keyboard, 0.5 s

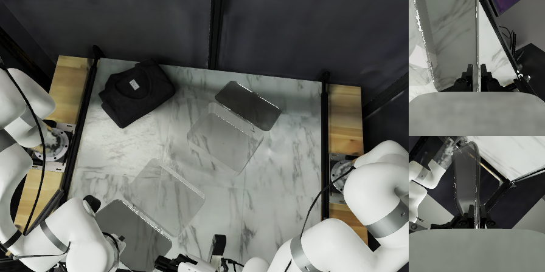R -110 983 -74, -93 18 33, -15 65 -75, 7. L -236 921 -46, -13 99 4, -60 -5 -80, 10. Camera 1153, 1 95 30, 100 -2 0

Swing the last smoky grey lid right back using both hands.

R> a7 f12 s9 i8 q2 l5 x5 L> a12 f22 s16 i5 l3 x6
